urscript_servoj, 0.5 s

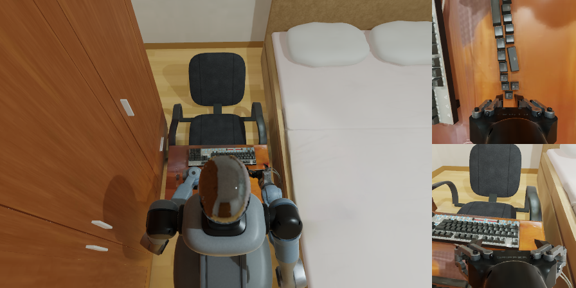R joints -89 80 30 116 6 -31 -5, 410 -205 140, 79 13 -60, 15 -99 -2, 104. L joints 62 -74 -5 -101 82 24 80, 334 155 17, 17 5 -98, -98 6 -17, 24. Camera -166 15 1526, 46 1 -89, -1 -100 -1
servoj([-1.5487, 1.4008, 0.5275, 2.0208, 0.1102, -0.5366, -0.0829]) # right
rq_move(0) # right
servoj([1.0906, -1.2927, -0.0855, -1.7709, 1.4273, 0.4272, 1.4009]) # left
rq_move(196) # left

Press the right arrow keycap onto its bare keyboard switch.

servoj([1.1019, -1.2871, -0.0856, -1.7973, 1.4304, 0.4321, 1.3998]) # left
rq_move(232) # left
